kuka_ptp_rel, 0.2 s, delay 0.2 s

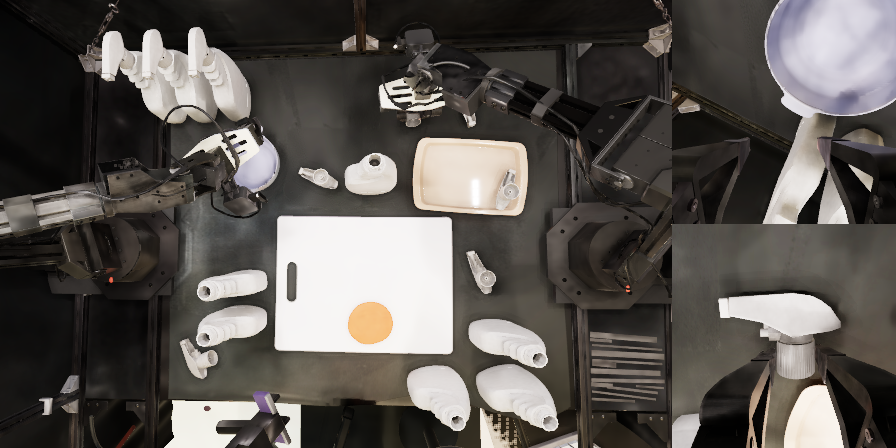R joints -41 27 2 3 59 43, 279 -113 27, -1 4 -100, 11 -99 -4, 30. L joints 21 -12 47 48 41 56, 226 213 111, 58 -17 -80, -26 89 -38, 57. Camera 2 -16 856, 7 7 -100, 1 -100 -7

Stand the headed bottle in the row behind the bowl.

R: GRIP(0.0)
L: PTP_REL {A1 -0.20, A2 0.14, A3 0.13, A4 -1.87, A5 -4.29, A6 -5.50}
L: GRIP(57.6)
